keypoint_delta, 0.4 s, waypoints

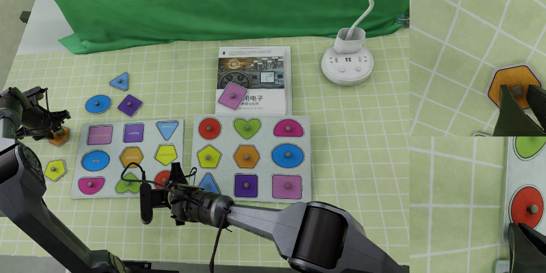R -178 817 229, -31 88 35, -3 -38 92, 4. L -530 815 408, -6 99 12, 92 1 40, 26. Camera 837, -11 90 41, 99 12 0

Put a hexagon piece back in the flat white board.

R501506499506504494505501503 L502510498490501492512502502
